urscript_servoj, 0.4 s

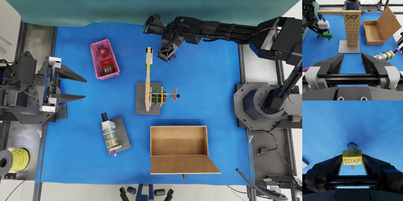R joints -30 23 8 0 54 0, 229 -90 37, 5 3 -100, 86 -51 3, 43. L joints 2 -57 62 -7 16 6, 0 196 250, -1 -90 -44, -100 0 0, 42. Camera -132 -15 771, 19 0 -98, 2 -100 1
servoj([-0.5319, 0.4087, 0.1425, 0.0001, 0.9351, 0.0031]) # right
rq_move(85) # right
servoj([0.0387, -0.9909, 1.0829, -0.1173, 0.2751, 0.1119]) # left
rq_move(89) # left

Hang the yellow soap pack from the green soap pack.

servoj([-0.5199, 0.3742, 0.1773, -0.0376, 0.5841, 0.0532]) # right
rq_move(129) # right
rq_move(90) # left
